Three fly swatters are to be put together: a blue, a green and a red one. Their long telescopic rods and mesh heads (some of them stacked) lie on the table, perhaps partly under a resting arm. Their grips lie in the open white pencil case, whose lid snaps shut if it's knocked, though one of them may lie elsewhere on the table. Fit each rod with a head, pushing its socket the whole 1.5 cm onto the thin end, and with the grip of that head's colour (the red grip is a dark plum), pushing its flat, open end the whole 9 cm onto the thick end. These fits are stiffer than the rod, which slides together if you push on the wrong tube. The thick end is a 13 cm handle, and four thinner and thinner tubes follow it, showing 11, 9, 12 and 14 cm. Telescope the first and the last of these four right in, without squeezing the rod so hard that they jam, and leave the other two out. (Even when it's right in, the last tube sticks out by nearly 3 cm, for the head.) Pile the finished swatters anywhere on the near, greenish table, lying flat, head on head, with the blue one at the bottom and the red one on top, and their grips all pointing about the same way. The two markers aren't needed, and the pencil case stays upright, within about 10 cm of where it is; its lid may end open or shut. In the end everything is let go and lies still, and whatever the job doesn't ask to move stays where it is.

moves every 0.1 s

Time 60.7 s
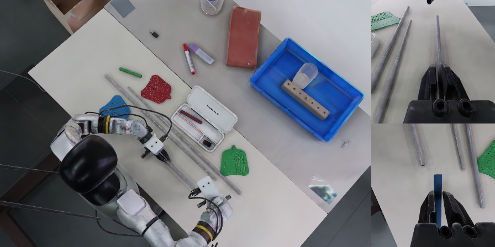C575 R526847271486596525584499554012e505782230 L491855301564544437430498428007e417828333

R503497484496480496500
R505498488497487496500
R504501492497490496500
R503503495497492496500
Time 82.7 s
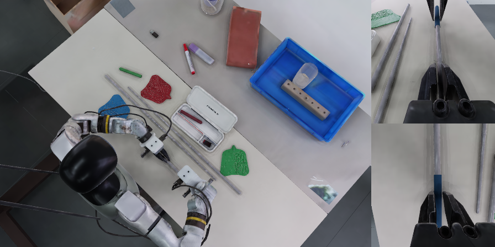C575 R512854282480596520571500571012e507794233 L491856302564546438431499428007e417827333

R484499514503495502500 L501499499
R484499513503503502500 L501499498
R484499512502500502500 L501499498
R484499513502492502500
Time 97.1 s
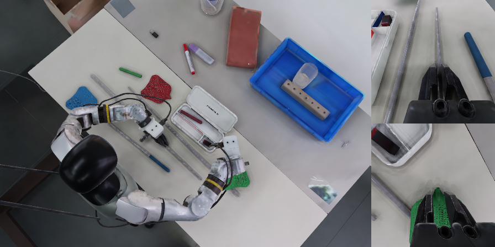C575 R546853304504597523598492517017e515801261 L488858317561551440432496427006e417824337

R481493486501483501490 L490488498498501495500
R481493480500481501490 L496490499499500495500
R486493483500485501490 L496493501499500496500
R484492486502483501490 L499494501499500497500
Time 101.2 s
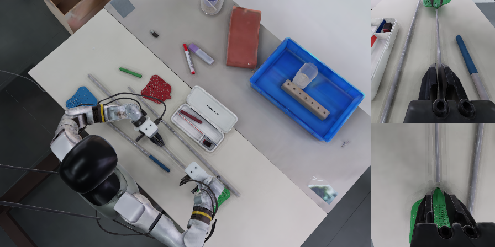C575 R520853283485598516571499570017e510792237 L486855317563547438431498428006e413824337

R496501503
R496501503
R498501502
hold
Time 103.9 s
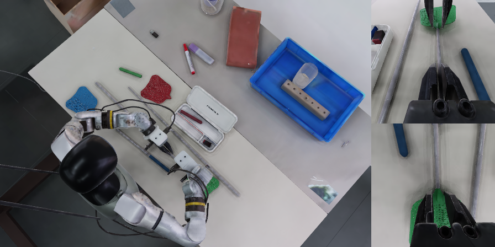C575 R510855293484597517572500570017e512800243 L494856309563548439431497427006e420826335

R493502506 L508501492502500501500
R494502506 L508501493
R495501504 L507501494
R494500504 L506501494
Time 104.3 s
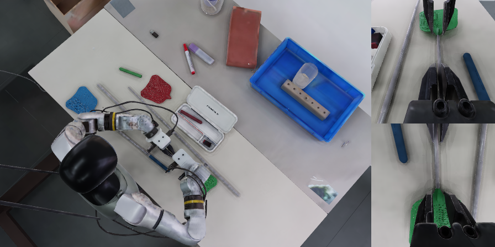C575 R509856295484597517572500569017e512801245 L496857307563549439432497427006e423827334

R494500505 L506500494
R494500505 L506500495
R494500505 L505500495
R493499505502498502490 L504499495
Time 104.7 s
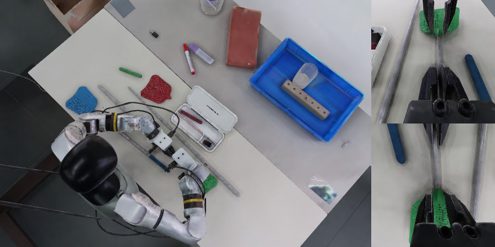C575 R509857295486598516574499568017e512802246 L497857306562550440432497427006e424827333

R493498505502497502490 L504498495
R493498505502497502490 L504498496
R493498505502497502490 L503498496
R493498505502497502490 L503498496
R493498504502497502490 L503498496
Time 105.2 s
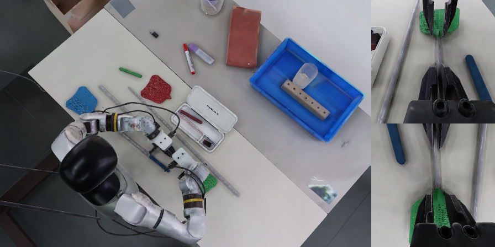C575 R509857295486598516573499568017e512802246 L497857306562550440432497427006e424827333

R494498504502497502490 L502498496
R495498503501498502490 L502498497
R495499503 L502498497
R496499502 L502499497
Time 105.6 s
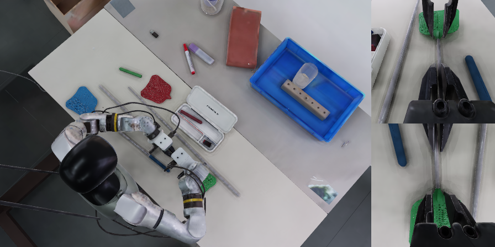C575 R508856296485597517573499569017e512802246 L498857306562550440432498427006e424827333

R497499501 L502499497
R497499501 L502499497
R497499501 L502499497
R497499501 L502499497
R497499501 L502499497
R497499501 L502499497
R497499501 L502499497
R498499501 L502499497
R498499501 L502499497
R497499501 L502499497
R499499499 L500499499
R501500498 L498499501
R501500498501499501514 L498499501
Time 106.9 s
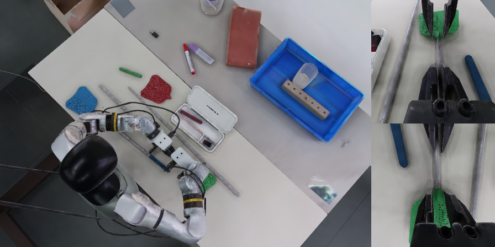C575 R507856296484597518571499570018e512802246 L497857306562550440431498428006e424827333

R501500498500500500512
R504501496499502499508
R509503494497504498500
R509503494497504497500
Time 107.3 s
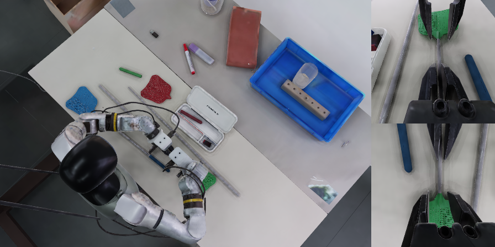C575 R505855297481596519569499572028e512802246 L497857306563550440431498427006e424827333

R509503494497504497500
R508502494498504498500 L500499500500500500514
R506502496 L500499500500500500513
R504501498 L500500501500500500508
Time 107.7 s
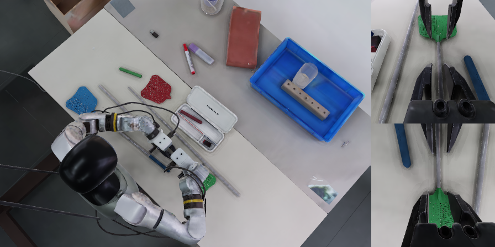C575 R507856295482597517571501570028e512802245 L497856306563549439431498428017e423827333

R502500500
hold
hold
R500491501 L497488503
R499481501 L495475505
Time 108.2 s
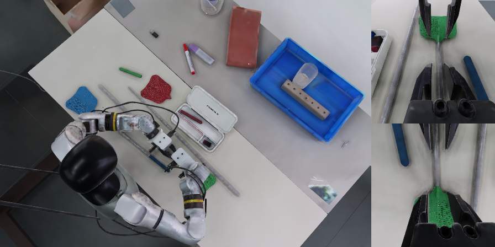C575 R508856295484597517572500569028e512802245 L497856306563549440432498427017e423827334

R491482507504499503500 L486476512502501502500
R483488513506499507500 L478486520503501503500
R482494516507499508500 L475494523504500504500
R479497517508499509500 L474496524503500503500
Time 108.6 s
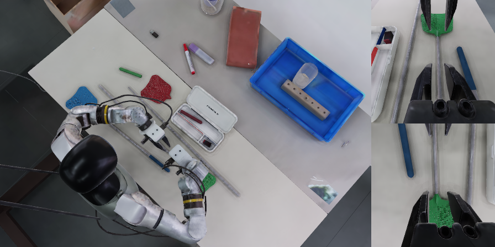C575 R504851299478595523572499570028e512802246 L489850314560554442431498427017e417823339

R478499519509499510500 L473497525503500503500
R476500520509499511500 L471498527504501503500
R483499515506499508500 L481497518503501501500
R484500514506500507500 L481498519503500502500
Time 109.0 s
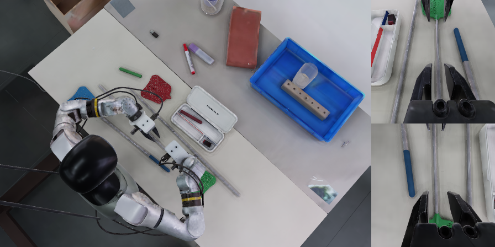C575 R498851306469590532571500570028e511806248 L480851322558559444431498427017e409819341

R481500516508499508500 L478499523503500502500
R476500520509499510500 L472500529504500504500
R483500514507499508500 L481499521502500502500
R483500514506499508488 L480500522503499502500
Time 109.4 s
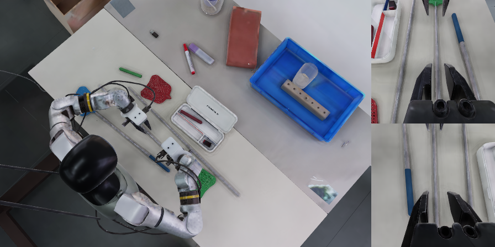C575 R493851311462584539571499570028e510810249 L473851329555563446431498428017e404816343

R480500516507499509488 L476501526503499503500
R476499520509499510493 L471501532505499504500
R482500513507499508500 L480500523503499502500
R481500513507499508500 L479500523503499503500
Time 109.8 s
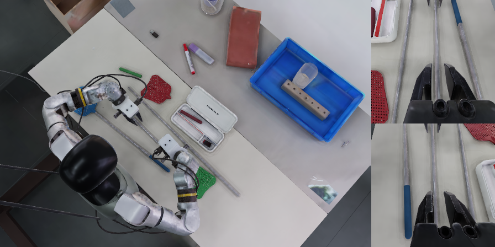C575 R487851317455576547572499570016e507815252 L464851338552568448431498428017e399812343

R478500516507498509500 L475501527504499503500
R474500519509498511500 L470501533505499504500
R481500512506498508500 L478501524504499503500
R482500513507499507500 L478500525504499503500
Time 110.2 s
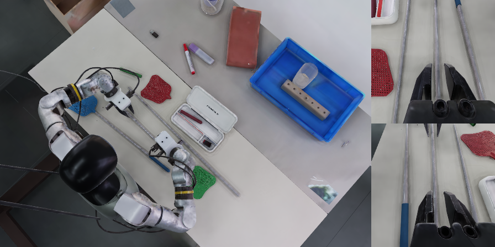C575 R481851323448567553571499570016e504819254 L456852345550571451431498428017e397809343

R480499514507498508500 L476501525504499504500
R478499515507498508500 L474502528504498504500
R482500511506498507500 L478502524504498504500
R485500508504498505500 L483500519504498503500e499489504
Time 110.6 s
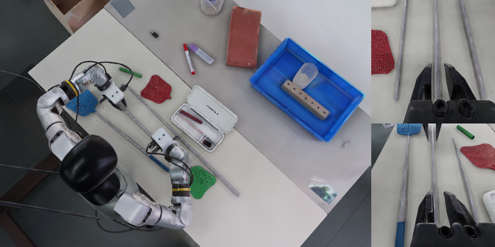C575 R477851327443559558571500570016e502822256 L449853353547575453431498428017e396807344

R487500506504498505500 L486499516503499502500e499488505
R488499506503498504500 L488500513502499502500
R488498506504498504500 L489502511
R488499504503498504500 L489501511501498502500
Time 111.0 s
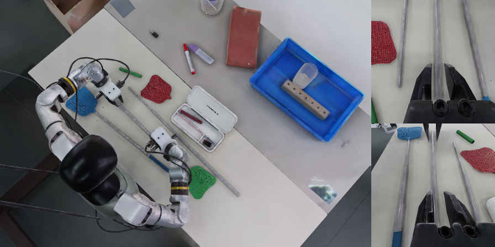C575 R475852329442556559571500570016e501823257 L446853356546576454430499428017e396805345

R488498504503498503500 L490500511
R488498504502498503500 L491499510502498502500
R488498504502498503500 L491499510
R489498503503498503500 L492499509
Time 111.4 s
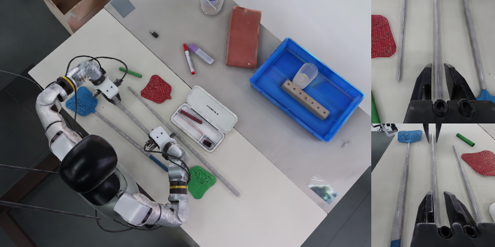C575 R473852331441553561571500570016e500824258 L443853358545577455431498428017e397805345

R491497502502498503500 L494500508e501492503
R492497501502498502500 L496499506e500492503
R492498500 L496500503
R492497500 L496501503
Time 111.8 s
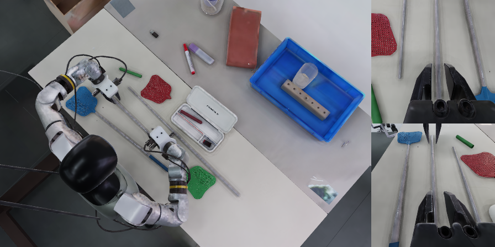C575 R473852331440552561571499570016e499824258 L443853358545578455431499428017e397803346

R492498500 L496500504
R494498499 L497499504
R496498500 L498499502
R497498500
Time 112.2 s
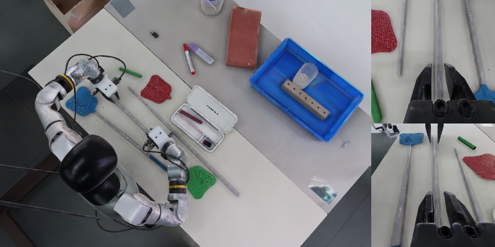C575 R472852331439551561570499571016e499824258 L442853359545578456431499427017e397803346

R498499500
R499499500
hold
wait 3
R495504504 L502505499
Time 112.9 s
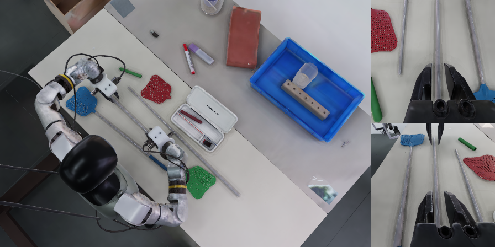C575 R471851331439550561570499571016e499824258 L442853359545578457432499427017e396803346

R489507509 L503508497
R490511510 L503511496
R494512508 L502511496
R498512505499501498500 L502511497
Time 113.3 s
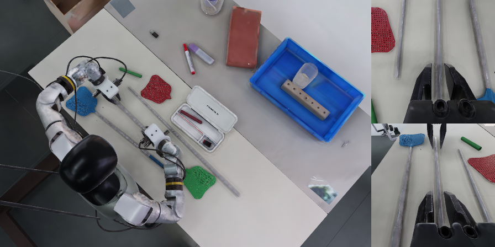C575 R467854334438550561570501571016e497826261 L443855359546578457432499427017e397804346

R500511503 L500511498500501501500
R501511502 L500511499
R502510501 L500510499
R501507500 L501506499
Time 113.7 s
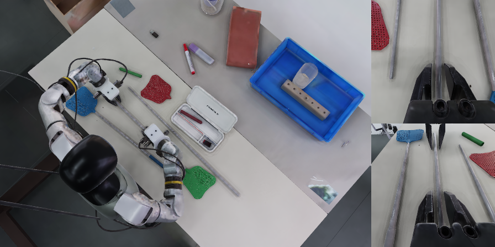C575 R467857334439550561571500571016e496827262 L443859358545578457432498427017e398806346

R501504500 L501503500e503497503
R501502500 L501501499e502496503
R501501500 L500500498
R501501500499500499489 L500500498500501500489
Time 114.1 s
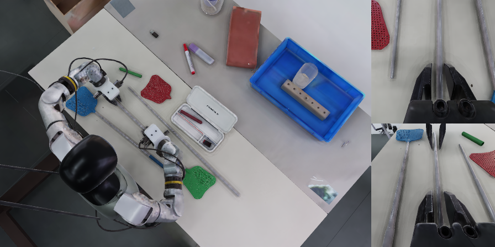C575 R467858334439550561571500571013e496827262 L443859359545578457432499427015e399805346

R501501500500500499489 L501500498500501500489
L501500498500501500495
hold
L501500498
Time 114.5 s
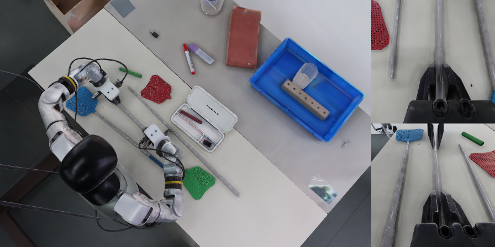C575 R467858334439550561571500571007e496827262 L443859359545579457432499427009e399805346

hold
R500496500501500501500 L503495497
R500492500503500503500 L505489495501501501500
R500490500503500504500 L512488488
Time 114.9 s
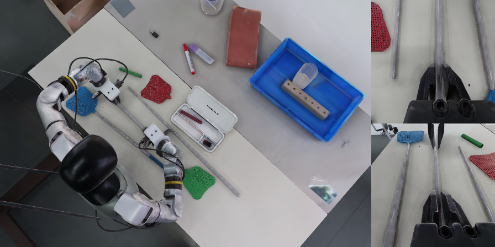C575 R467857334438549561570500571007e496827262 L443857358543580458432499427009e398803346

R500490500503500504500 L521490480500500501500
R500493500502500503500 L528495473
R499495501 L531498470
R499496501 L529500473
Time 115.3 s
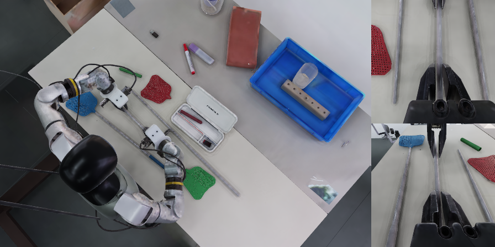C575 R467855334437547562570500571007e496827261 L452856350542580458432498427009e397802346

R500497501 L525501476
R500497501 L521500481
R499497501 L518500484
R499498501 L515500487
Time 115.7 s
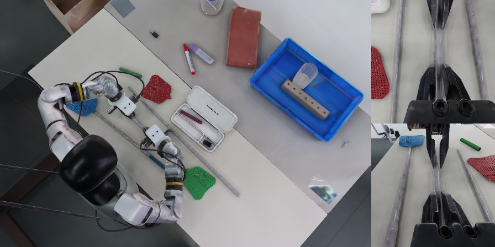C575 R468855334437547562570500571007e496827261 L458856343542580458432498427009e399803347

R499498501 L512500489
R500498501 L510500491
L510500492
L509500493
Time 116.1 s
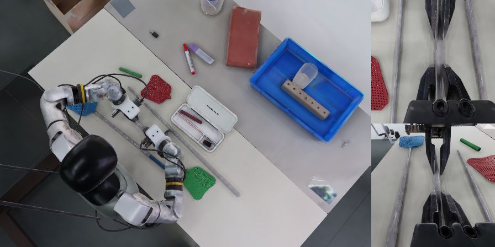C575 R467855334437546562570501571007e496827261 L461856341542580458432498427009e401804347

L508500493
L508500493
L507500494
L505500497
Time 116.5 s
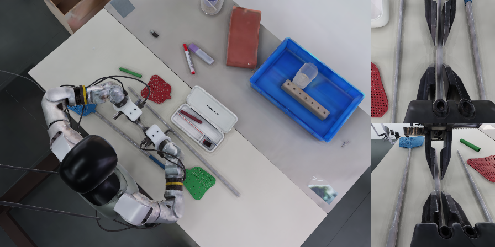C575 R468855334437546562570500571007e496827261 L463856339543580458432498427009e402805348

L503500498
L502500498
L502500499
L502501499
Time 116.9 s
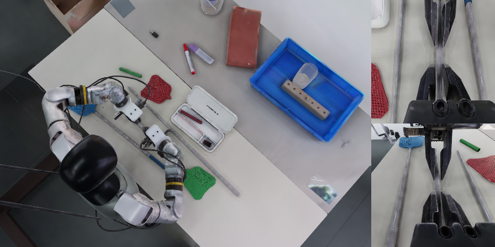C575 R468855334437546562570500571007e496827261 L463856339543580458432498427009e402805348

L502500499
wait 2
L500500500
L499500501
L499500501500501499513
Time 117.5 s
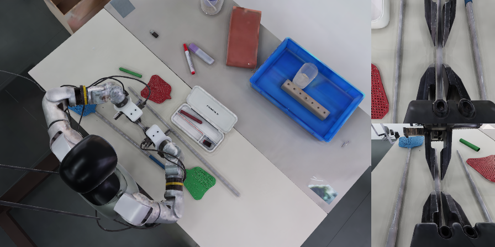C575 R468855334437546563570500571007e496827261 L463856339543580458431499427011e402805347

L499500501500500499513
R500502499 L498500502500500500508
R503505498 L498500503
R502504498 L498500504
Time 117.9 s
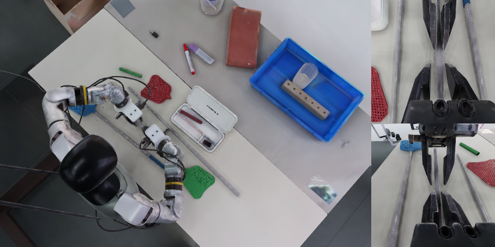C575 R467854335436544563570500571007e496827261 L463856338543579457431499428020e402805347

R501504498 L499500503
R501503499 L499483504501499501500
R501502499 L499467505
R501502499 L496468515503496502500
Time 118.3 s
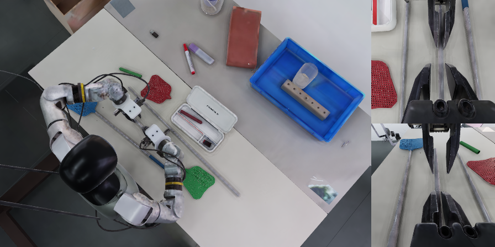C575 R467854335436545563570500571007e496827261 L463850341543581460432499427020e401802348

L493479525504493503500
L493489525504493503500
L493494530505492504500
L492498536506491505500
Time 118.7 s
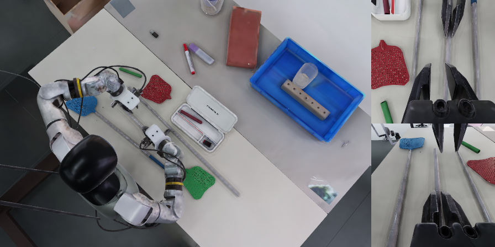C575 R467854335436545563570500571007e496827261 L460846350542585467438501422020e400798349

L489500543507490506500
L491501532505493504500
L490501531506493504500
L489501535507492505500
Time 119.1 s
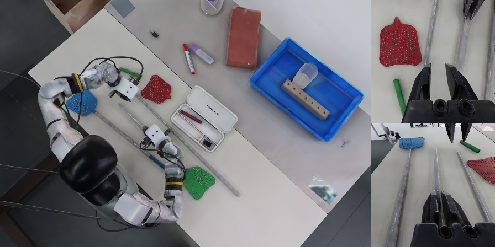C575 R467855334437545563570500571007e496827261 L458846361540589477445503417020e401797350

L488501542508490506500
L490501531505492505500
L490502531505493505500
L490501533506493505500
